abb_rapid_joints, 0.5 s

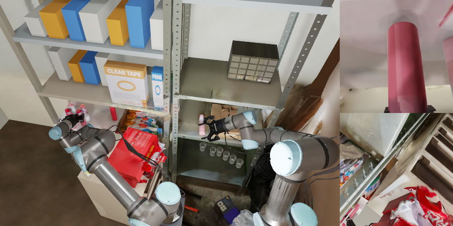R joints 109 -77 121 -159 -42 -94, 411 184 184, 3 79 -61, -82 -33 -47, 76. L joints 148 -14 49 -173 -140 34, 557 1052 6, 91 0 -42, 0 100 0, 35. Camera -478 212 1297, 67 12 -74, 17 -98 0
T_ROB_R: MoveAbsJ [109.0,-76.8,120.5,-158.7,-42.3,-94.3], vmax, fine, tool0;
T_ROB_R: g_MoveTo 76.4;
T_ROB_L: MoveAbsJ [147.6,-14.2,48.7,-173.1,-140.2,33.8], vmax, fine, tool0;
T_ROB_L: g_MoveTo 34.7;

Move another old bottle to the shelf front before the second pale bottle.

T_ROB_L: MoveAbsJ [147.6,-13.1,48.0,-173.6,-140.2,33.8], vmax, fine, tool0;
T_ROB_L: g_MoveTo 60.1;
